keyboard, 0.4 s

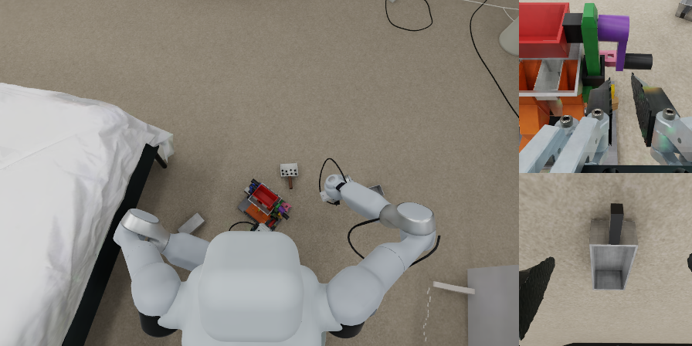R 440 1402 399, 48 87 14, -27 0 96, 100. L 62 1305 257, 57 48 67, 76 0 -64, 18. Camera 1495, 0 94 34, 100 0 0

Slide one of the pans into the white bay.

R> d4 f13 w2
